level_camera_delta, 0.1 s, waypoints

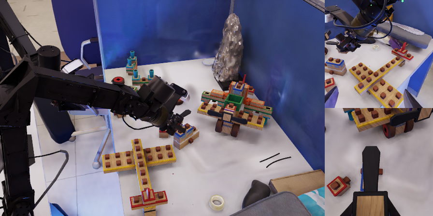R 41 612 686, 51 71 49, 70 0 -72, 31. L -206 546 711, 83 16 -54, -54 1 -84, 77. Camera 740, 0 63 78, 100 0 0

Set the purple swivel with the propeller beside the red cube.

R483491541500512500470 L481483539501500503501
